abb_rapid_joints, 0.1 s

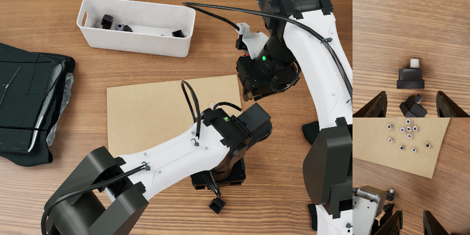R joints 11 126 122 -89 -14 -8, 397 -136 170, -10 22 -97, 29 -93 -25, 22. L joints -51 125 93 -57 0 -57, 262 -68 49, 0 -1 -100, 12 -99 1, 46. Camera 6 -7 910, 42 2 -91, 1 -100 -2
T_ROB_R: MoveAbsJ [11.0,126.2,121.7,-89.0,-14.3,-7.7], vmax, fine, tool0;
T_ROB_R: g_MoveTo 22.3;
T_ROB_L: MoveAbsJ [-51.4,124.9,92.6,-57.5,0.4,-57.2], vmax, fine, tool0;
T_ROB_L: g_MoveTo 46.0;

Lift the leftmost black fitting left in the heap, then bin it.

T_ROB_R: g_MoveTo 23.3;
T_ROB_L: MoveAbsJ [-51.5,127.1,92.1,-56.1,0.5,-56.7], vmax, fine, tool0;
T_ROB_L: g_MoveTo 46.5;
